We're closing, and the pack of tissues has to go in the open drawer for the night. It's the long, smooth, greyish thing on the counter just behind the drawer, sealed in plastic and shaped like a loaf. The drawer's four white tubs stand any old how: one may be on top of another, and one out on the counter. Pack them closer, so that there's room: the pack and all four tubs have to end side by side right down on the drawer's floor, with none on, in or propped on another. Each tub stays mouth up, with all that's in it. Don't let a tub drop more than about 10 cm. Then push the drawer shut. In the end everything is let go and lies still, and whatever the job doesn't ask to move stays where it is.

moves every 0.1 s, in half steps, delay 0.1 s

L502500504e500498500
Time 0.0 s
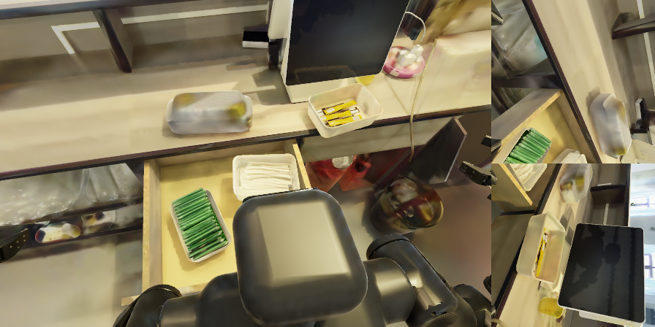C560 R634637342439529573576498565105e632673252 L376638298528558576593503463105e400650205

L507502514500504502500e496494502
L518502529500508504500e492486506
L529506544500510504500e487478509
L541510557498512504500e485474513
L552514565498516502500e481468517
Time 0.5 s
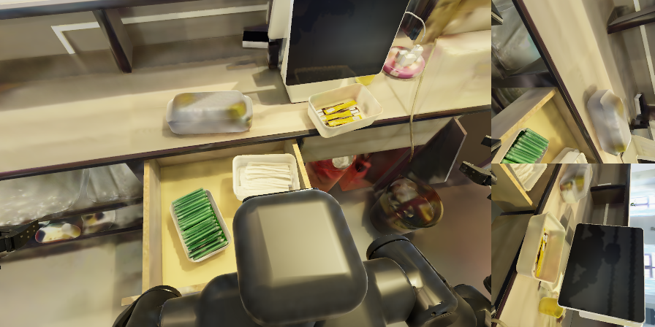C560 R634637342439529573576498565105e632673252 L380638305530558575591505459105e398647207

L566516572500518502500e481464521
L576522575500516498500e478464525
L588526577498516494500e478462531
L598532576496516492500e478462535
L606536570497514488500e478464539
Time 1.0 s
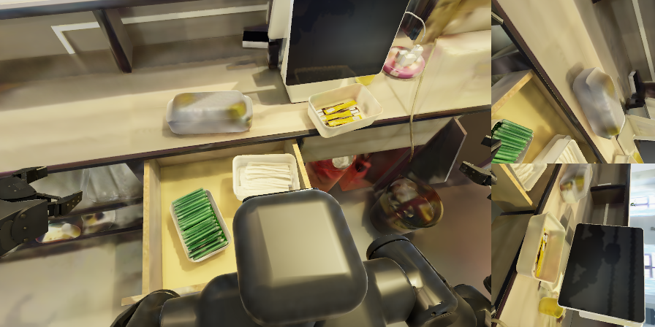C560 R634637342439529573576498565105e632673252 L399642325541557571585504447105e393638213

L610540563495510484500e482468541
L613542557491506479500e481472545
L611546547487504479500e483476549
L606550536485500477500e485480549
L601550528483496477500e489484547
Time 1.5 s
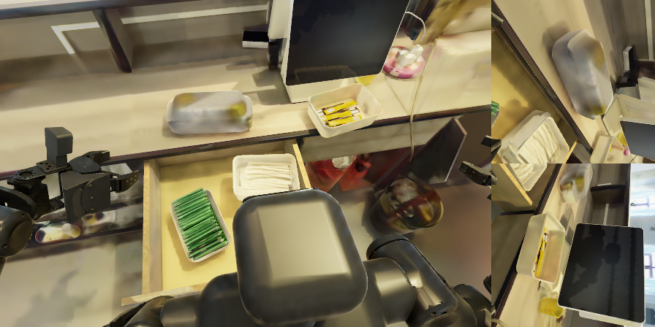C560 R634637342439529573576498565105e632673252 L427651340554553566581487443105e388631225

L593554520479494479500e489488547
L585554511475494480500e491492548
L574552504475492482500e493496544
L564548500477492485500e496498538
L552546495477492489500e498500534
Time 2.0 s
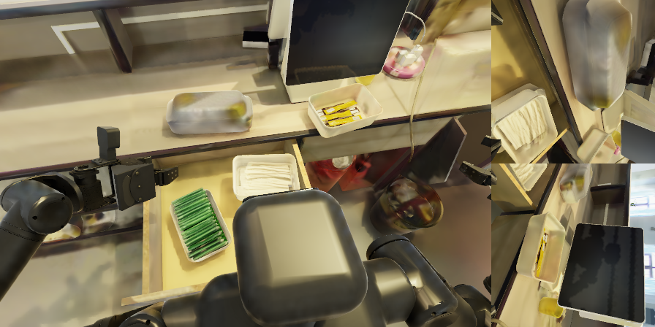C560 R634637342439529573576498565105e632673252 L448663345559554560581463454105e386628236

L542540494481494491500e498500528
L530528494486496493500e499502520
L518518493490498497500e499500512
L510508497e500500506
L504502498
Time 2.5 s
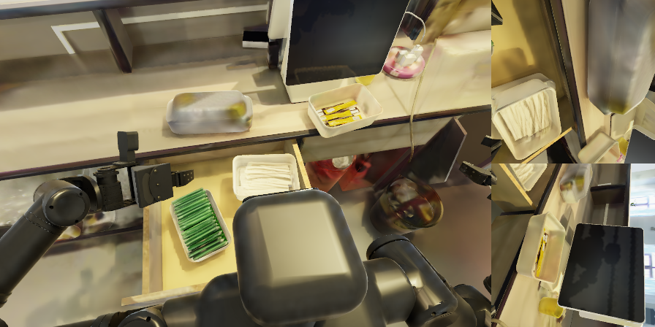C560 R634637342439529573576498565105e632673252 L456670344559558555580453463105e385628241

hold
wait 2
L502502502e500500504
L509504513496496500500e499498518
L517506525494494502500e500496538
L526506538492492504500e503494556
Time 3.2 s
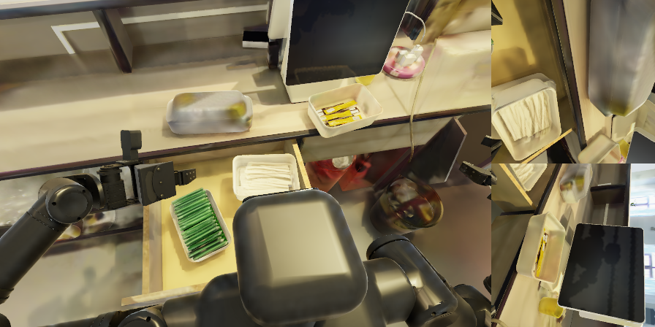C560 R634637342439529573576498565105e632673252 L458671345558560555581452466105e386628245

L533508546488490505500e506494572
L539512548486488507500e511492585
L545518547481488511500e519492593
L552524541477488513500e526490600
L556526533475488515500e536490600
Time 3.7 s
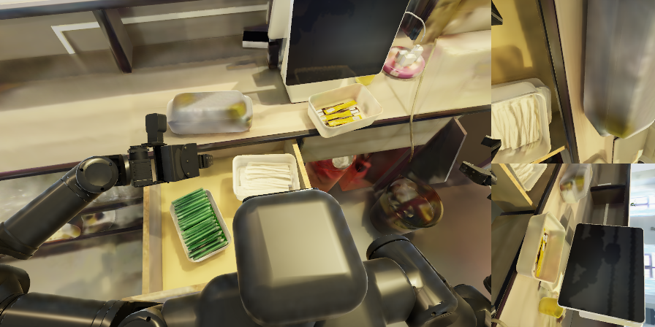C560 R634637342439529573576498565105e632673252 L468675356548572551587455481105e389626265

L555530523473488520500e544490599
L555530511473490522500e550490595
L556530501473492524500e557490590
L549528491472494526500e559492580
L543522485475496525500e558492570
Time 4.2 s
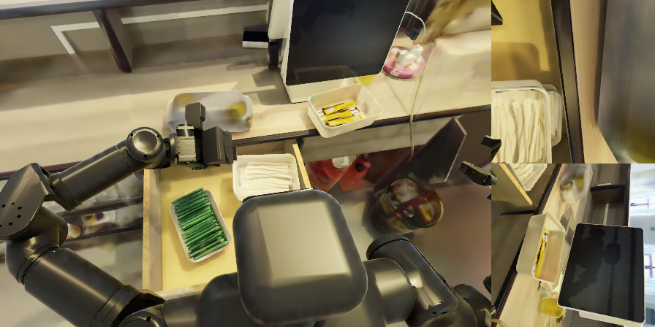C560 R634637342439529573576498565105e632673252 L482683359527590533596472499105e401624289

L537518482477496523500e553494557
L529514484481498519500e547496545
L521508487487500515500e534496530
L508504492493498510500e519498517
L504502498e508500506
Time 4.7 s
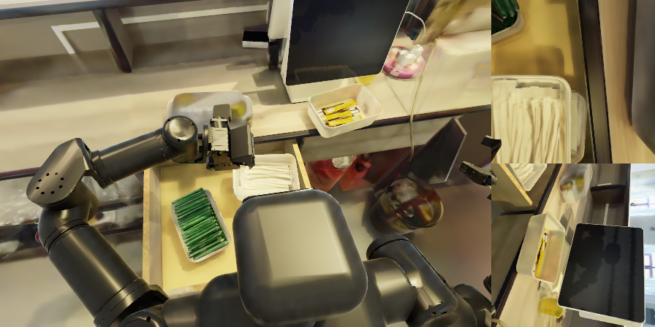C560 R634637342439529573576498565105e632673252 L490687354510598517599489503105e412622302

hold
hold
hold
hold
L500512500500500500460
L500524500500500500460
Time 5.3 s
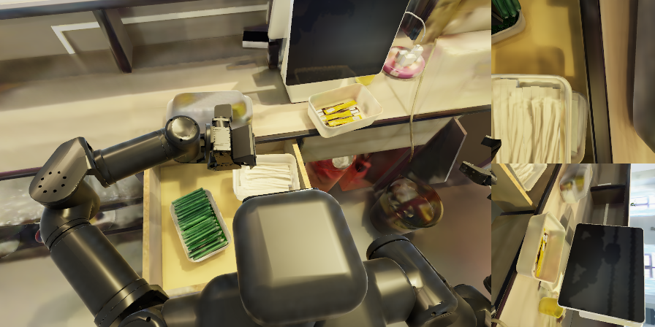C560 R634637342439529573576498565105e632673252 L490687354509598517599490504101e413623302

L498532500500500500460
L498532500500500500460
L500530500500500500465
L500522500500500498478
L500522500500500498491
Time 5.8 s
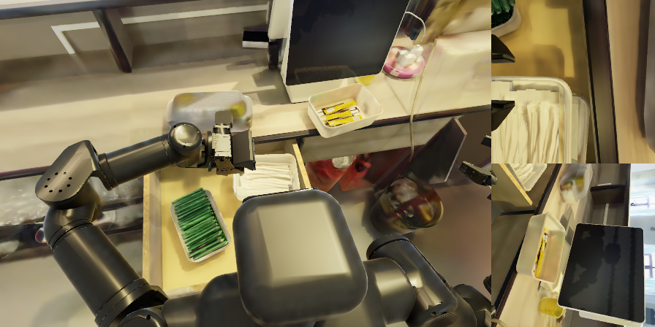C560 R634637342439529573576498565105e632673252 L490694354509598517599490504037e413626302

L498524500
L498528500
L498518500
L498516502
L500518502
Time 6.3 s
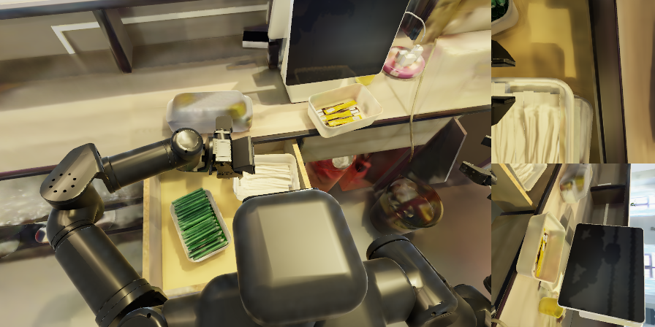C560 R634637342439529573576498565105e632673252 L490699354510598517599490504031e413628302

L500518502
L500516500
L498512502
L498508500498500500470
L500504502500500500470
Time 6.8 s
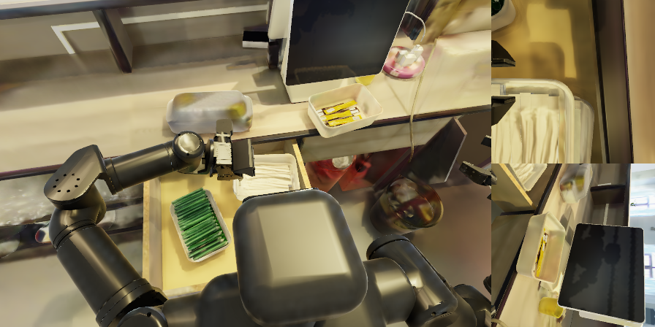C560 R634637342439529573576498565105e632673252 L490703354510598517599490504026e414629303

L500502500500500500481
hold
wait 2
L500488498
L498476498
L500480500
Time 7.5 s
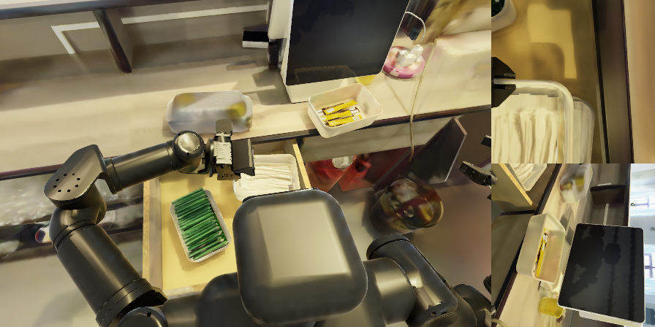C560 R634637342439529573576498565105e632673252 L490702354509598516599490504004e413629303

L498480500
L496480494
L492476494
L492476492
L496484496
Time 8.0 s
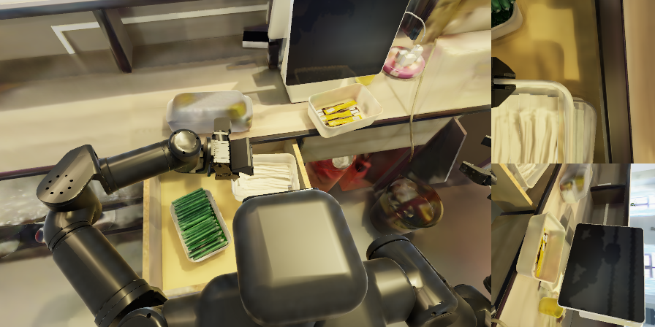C560 R634637342439529573576498565105e632673252 L488698352509598516599490504004e412628301

L502490500
L502492502
L502492502
L500494504
L500494504
L500494502
hold
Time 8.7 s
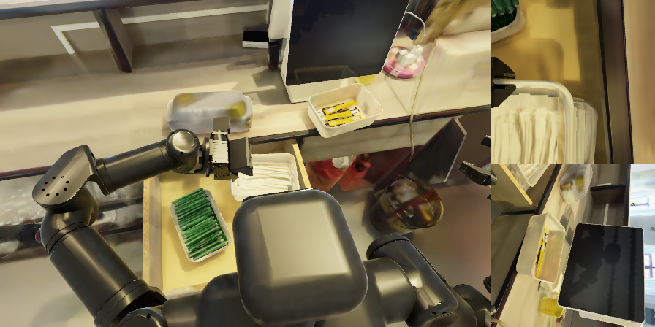C560 R634637342439529573576498565105e632673252 L488697352509598517599490504004e411627301

hold
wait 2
L502500494e500500500
L505498480e494498496
L508498460502500502497e489494489
L512496437502498502497e483492483
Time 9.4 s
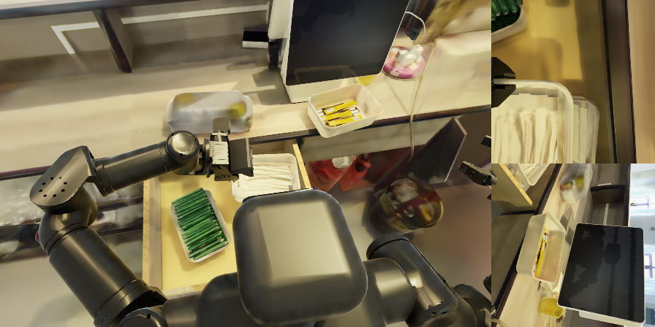C560 R634637342439529573576498565105e632673252 L489696349509598518599490504004e410627300

L515496417e477492479
L514494401502500500497e475492475
L511492388e474492472
L507490382500500498497e474492470
L503488384e476492473
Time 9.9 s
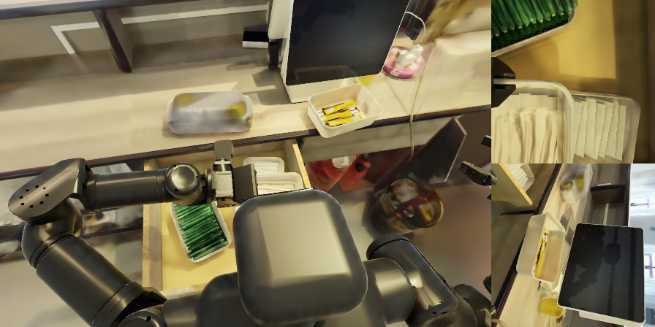C560 R634637342439529573576498565105e632673252 L491694327509598519599490507004e405625294

L499488390498498498497e479494475
L498488404e483496479
L496490426e489496483
L497494454e493498490
L499498482e496500494
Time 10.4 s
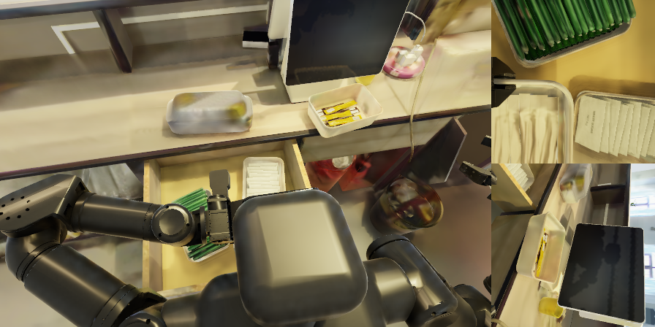C560 R634637342439529573576498565105e632673252 L491691304510598519599488508004e400623289

hold
hold
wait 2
L504512498498498500497e504504506
L512538497498494500497e520512527
L521566491496490502497e539520548
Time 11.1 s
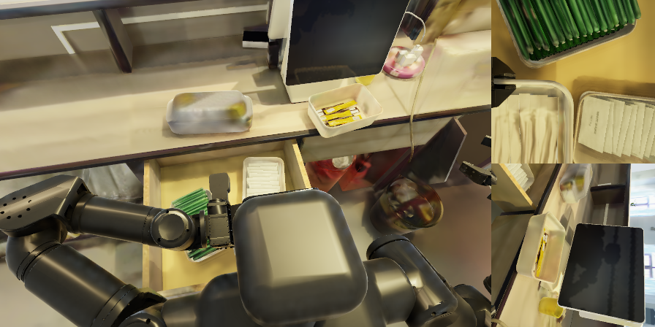C560 R634637342439529573576498565105e632673252 L492692303510598519599488510004e401624290

L521580481496490504497e553526559
L515574479498492504497e549524551
L507550480e534516532
L501524490e513506511
L500506500
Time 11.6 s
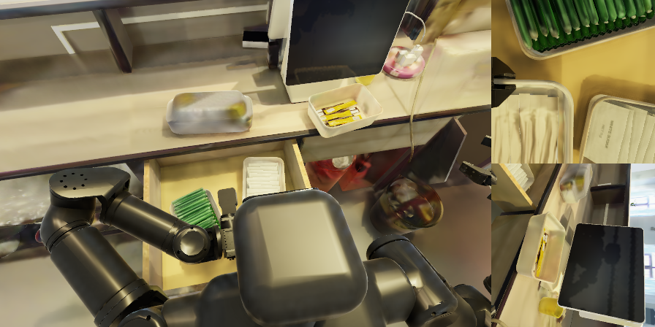C560 R634637342439529573576498565105e632673252 L496707300507598518598490516004e411629301

hold
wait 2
L502512498
L504524496
L504532492
L504530494
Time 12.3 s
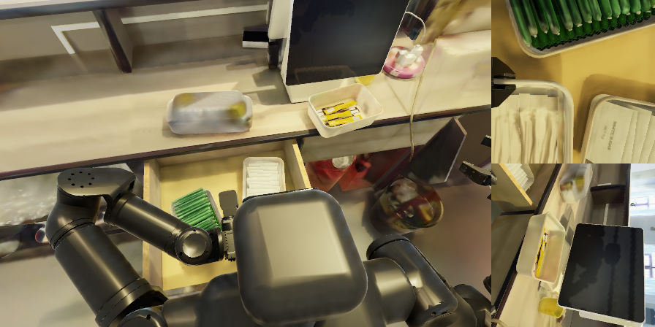C560 R634637342439529573576498565105e632673252 L497710300507598519598490516004e413630302

L502520496
L502522496e515500513
L504526496e519502515
L502530494
L504530496
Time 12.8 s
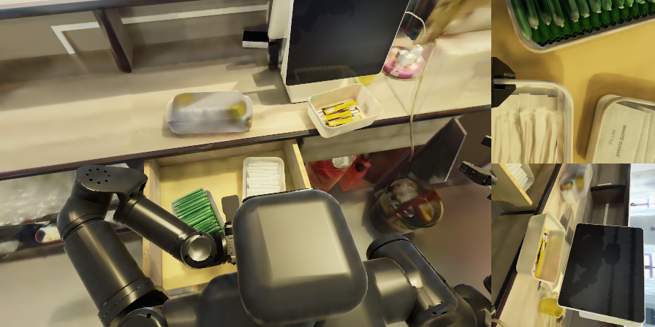C560 R634637342439529573576498565105e632673252 L498716298507598519598490516004e417633305

L502522494
L500516498
L500516500
L500516500
L500514500
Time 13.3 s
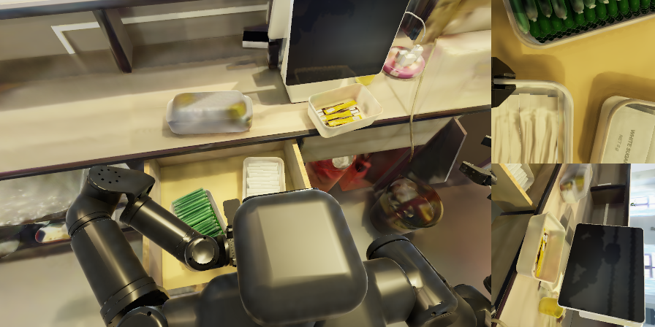C560 R634637342439529573576498565105e632673252 L498721298507598518598490516004e419636306

L500508500500500498521
L498504500500498500521
L496502498500498500516
L498502498500500500505
L498502496
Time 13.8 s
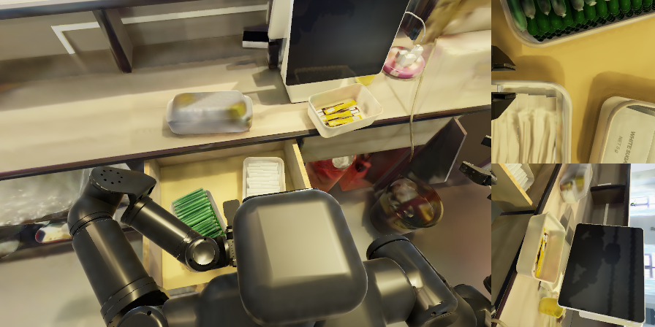C560 R634637342439529573576498565105e632673252 L499722298508598519598489517023e419636306

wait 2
L498488498
L500476500
L502468502
L502468502
L502468502
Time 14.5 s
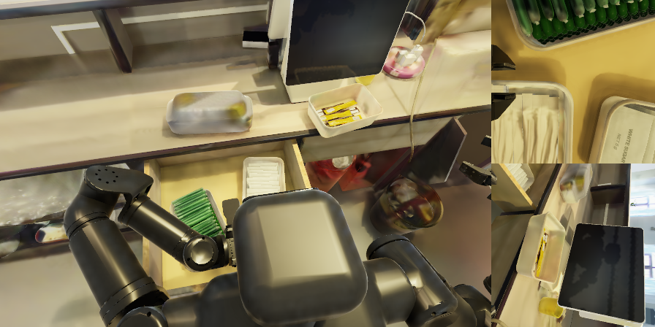C560 R634637342439529573576498565105e632673252 L498718298507598518598490517024e418634306

L502468502
L502468502
L502472502e500474502
L502484504e502480502
L502492504
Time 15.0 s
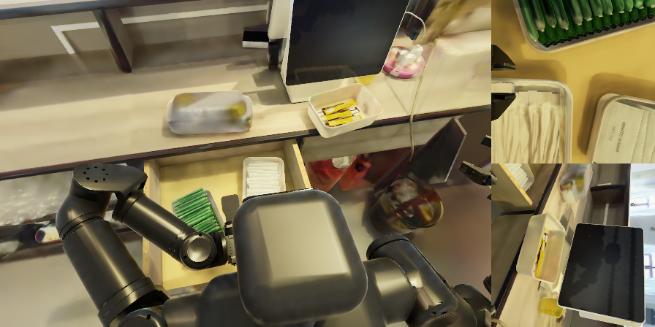C560 R634637342439529573576498565105e632673252 L498712298507598518598490517024e417630305

hold
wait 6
L476504539503492510500e502478502
L417500621514470533500e506432502
L373476687523450543500e510396497
L388460662522454533500e508410492
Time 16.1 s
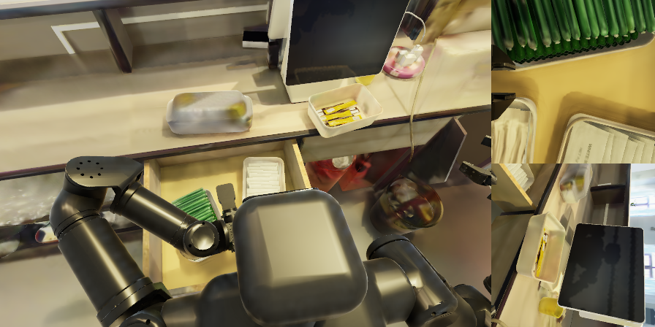C560 R634637342439529573576498565105e632673252 L488711312490597523596502530024e418622306

L447472581513478515500e504456494
L487494519504496504500
L498504500
hold
hold
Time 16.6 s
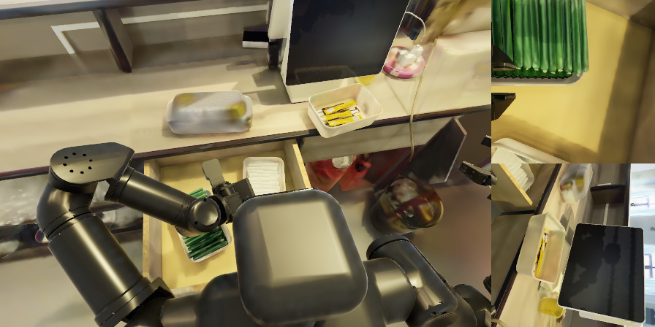C560 R634637342439529573576498565105e632673252 L477706327477593528590509544024e419612305

hold
L500514500500500500496
L500524500
L500532498
L500524500
L498522500
L500524502
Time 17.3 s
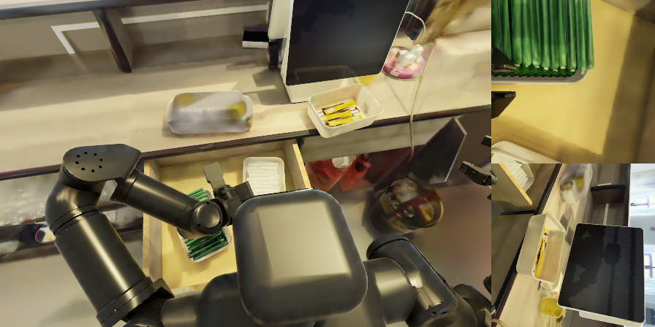C560 R634637342439529573576498565105e632673252 L478712327477593528590509543021e421615307

L498528500
L498520500
L498516500
L500516500
L500518498
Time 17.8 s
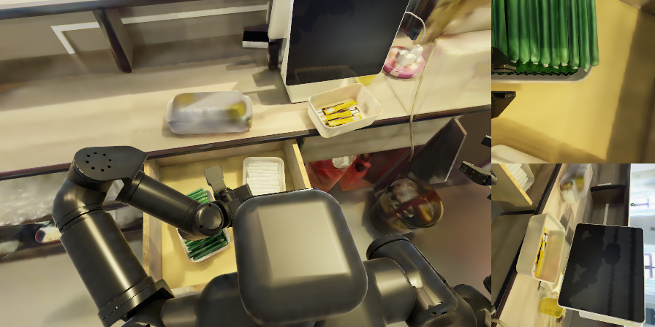C560 R634637342439529573576498565105e632673252 L478717328477593528590509543021e422618308

L500518500
L500516500
L498508500500498502480
L500504500500498500480
L500502500500500500490
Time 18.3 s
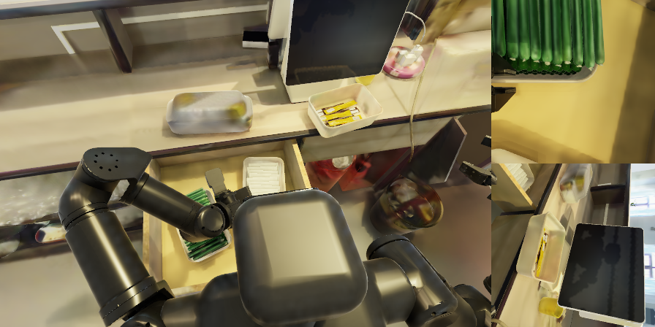C560 R634637342439529573576498565105e632673252 L478720327476593528589509544008e423620309

hold
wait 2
L500488500
L500476500
L500468500
L502466502
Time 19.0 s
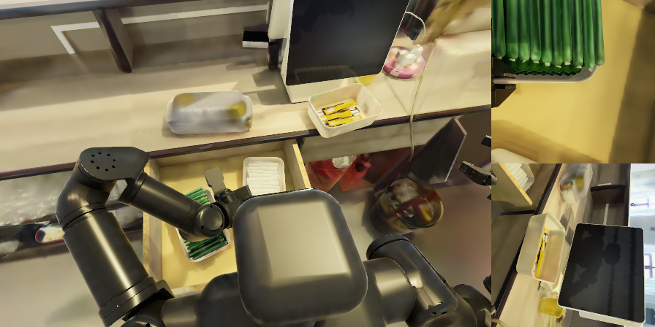C560 R634637342439529573576498565105e632673252 L477718327476593528589510544004e423619308

L502476500
L502486502
L500494500
L500496500
L500496500
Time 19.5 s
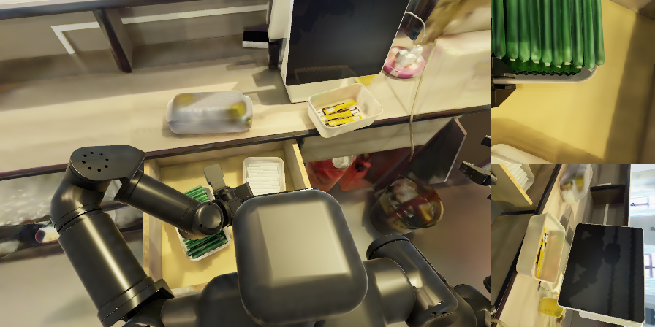C560 R634637342439529573576498565105e632673252 L477714328476593528589509544004e422616307

L500496500
hold
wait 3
L504500492500516500497
L509500486500532500497
L505500486500538502497
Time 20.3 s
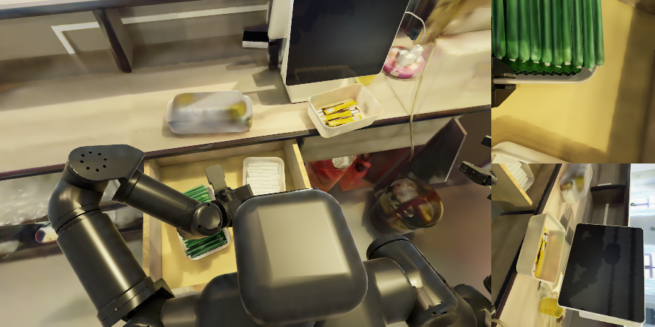C560 R634637342439529573576498565105e632673252 L479714327479593530593509537004e421615307

L501500488500538502497
L499500490500538502497
L494502492500538502497
L492502496500538502497
L492500496500538502497
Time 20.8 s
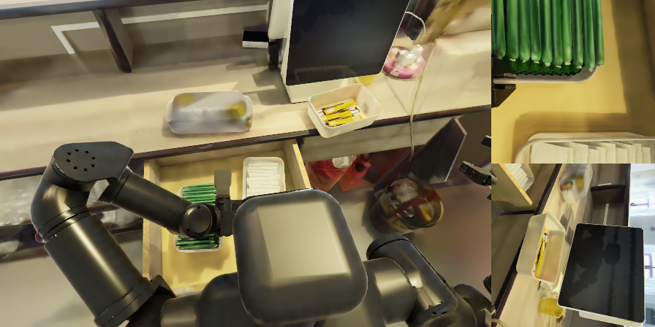C560 R634637342439529573576498565105e632673252 L480714324490593535600510501004e419607303

L490500499500538502497
L486500503500538502497
L482500507502536502497
L482500507502536502497
L480500507500536502497
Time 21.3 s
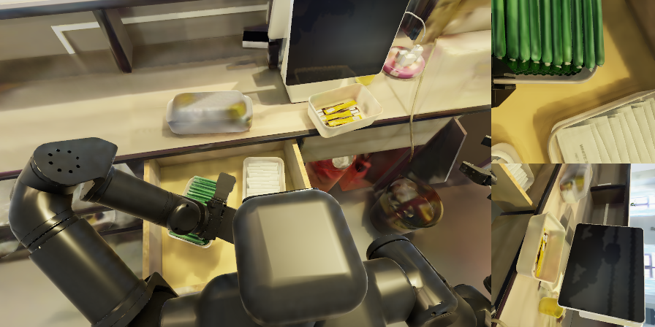C560 R634637342439529573576498565105e632673252 L478714323503593536593510466004e417598298

L477500511500536502497
L475500515502536502497
L473500514502536502497
L471500516502536502497
L471500520502536502497
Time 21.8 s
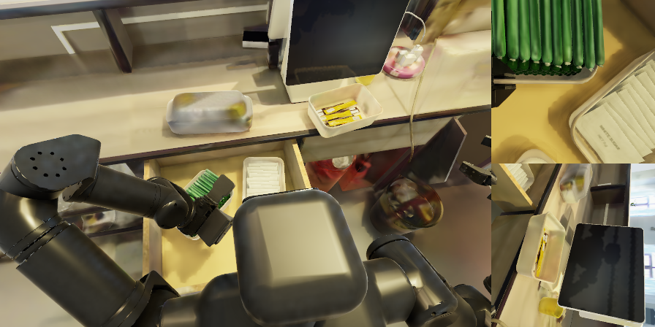C560 R634637342439529573576498565105e632673252 L474714324515593533576510435004e416592293

L471500522502534502497
L469500522500534502497
L477500517500522502497
L477498519502518502497
L479500519500526500497
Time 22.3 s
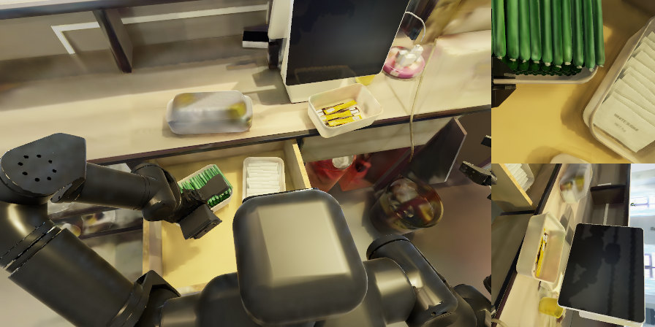C560 R634637342439529573576498565105e632673252 L469714328523593527554511416004e415589290

L475500521502522502497
L475500521502520502497
L477500521500524500497
L477498525502524500497
L474498527502522500497
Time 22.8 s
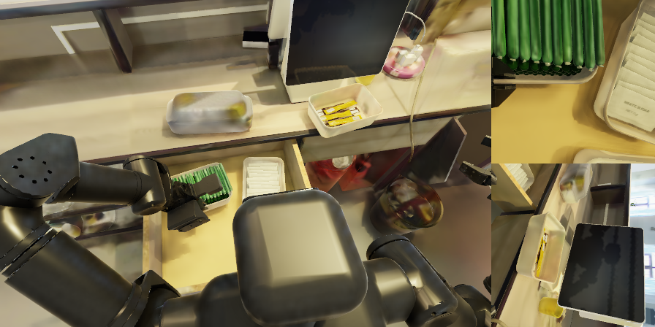C560 R634637342439529573576498565105e632673252 L464714331529594521533511406004e414589288

L476498527500522500497
L474500529502522502497
L483502519502514502497
L485504517
L485504521
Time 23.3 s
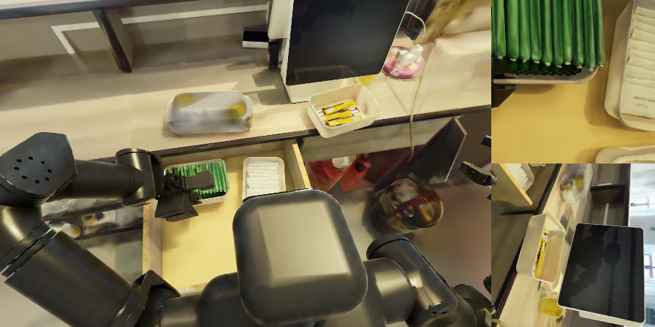C560 R634637342439529573576498565105e632673252 L459713336531594517517512402004e413589288

L482504527
L487504519
L487504517
L485504521
L482504527
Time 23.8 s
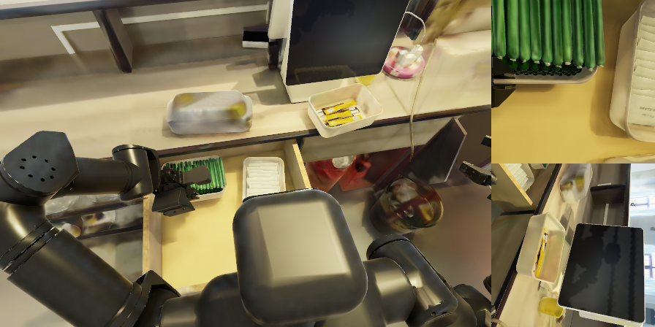C560 R634637342439529573576498565105e632673252 L456714341531594516517511402004e413591289

L487504519
L489506517
L489506519
L491516517
L495524514
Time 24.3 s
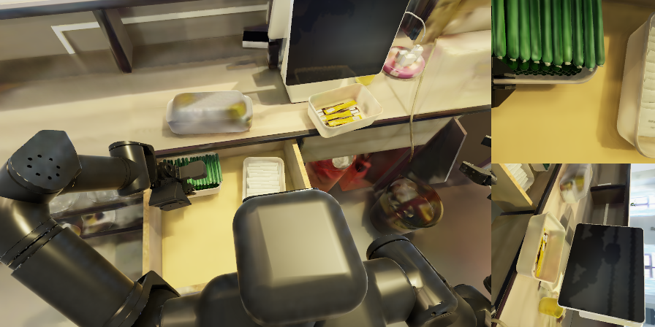C560 R634637342439529573576498565105e632673252 L452716346531594516517511402004e413593291

L498520506
L500512504
L502510504
L502506504500502498516
L500504502500502500516
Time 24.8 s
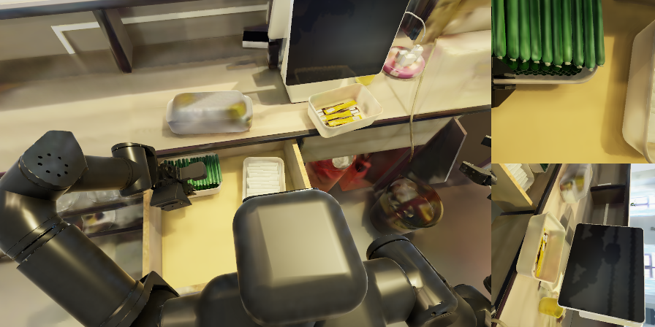C560 R634637342439529573576498565105e632673252 L452719347531594517517512402005e413596293

L498502500500500500513
L498504498
L498504498
L498504498
hold
L498490498
L498476498
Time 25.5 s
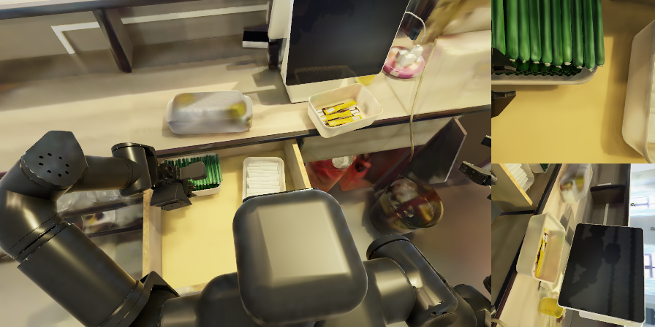C560 R634637342439529573576498565105e632673252 L452719347532593517517512402019e413596293

L500468500
L500470500
L498484498
L500484494
L503478488
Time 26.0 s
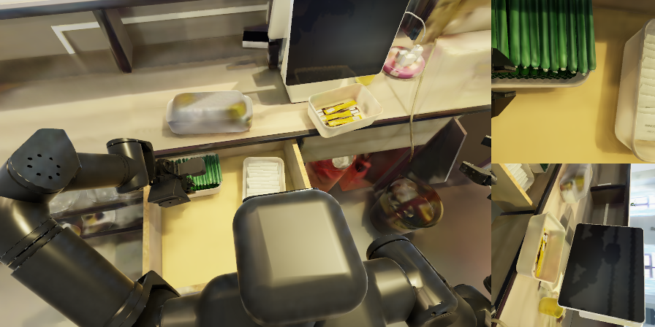C560 R634637342439529573576498565105e632673252 L452713347532593517516512402019e414592290

L505472488
L503472488
L503472488
L500484492
L500496496
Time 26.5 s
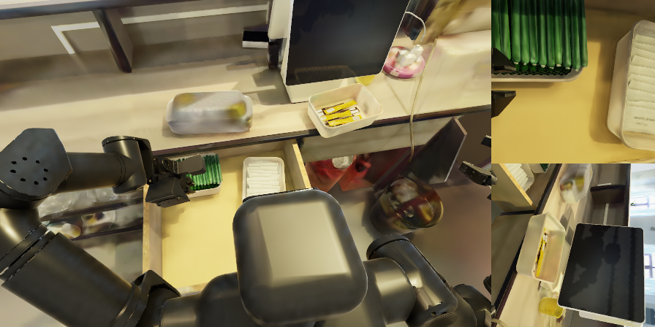C560 R634637342439529573576498565105e632673252 L453707345532593517516512402019e414587287

L498502496
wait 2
L506500500e502500502
L524498507502496494500e504502506
L553496517507492484500e505506512
L577494523507486478500e509510519
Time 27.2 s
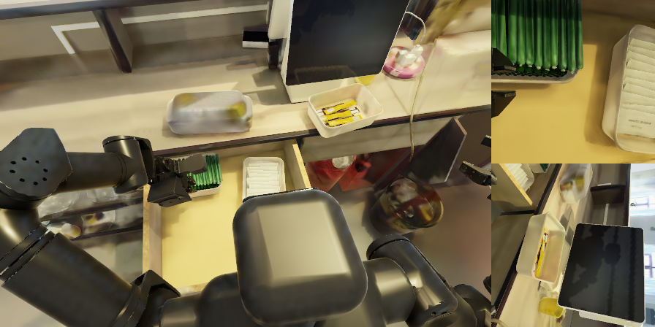C560 R634637342439529573576498565105e632673252 L456706346534592519520513403019e414587287

L595488528510482475500e511514523
L606482534512476471500e512518527
L610480537510470469500e514522531
L608478538508466468500e516524533
L602478540506460468500e518528533
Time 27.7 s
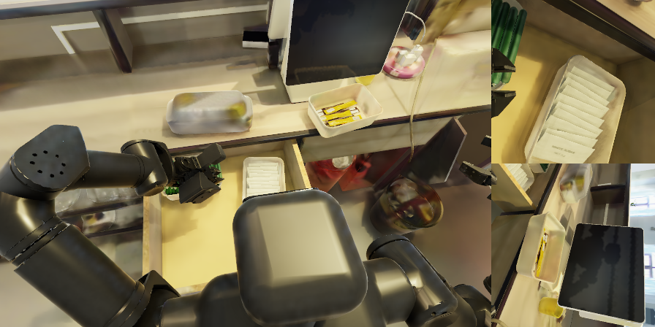C560 R634637342439529573576498565105e632673252 L480702356548579538546514412019e417591293

L588482537502454470500e518530533
L574488530498450474500e518532533
L559494522493448478500e518532531
L543504511487448483500e518532529
L530514502483448487500e518532527
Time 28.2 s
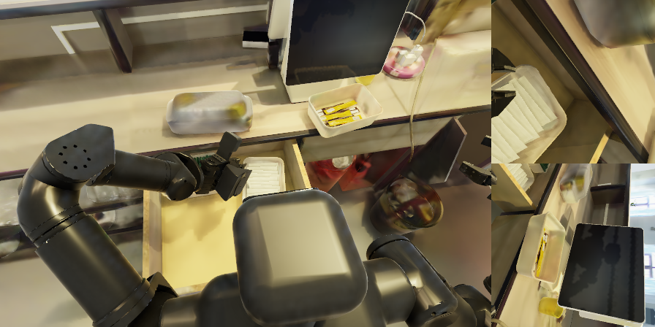C560 R634637342439529573576498565105e632673252 L497699365541569560583499444019e421599301

L521520491481450491500e519532525
L511526479480456497500e517530523
L506526470478462499500e515528519
L504524466478466501500e513524515
L502520470482472503500e511520513
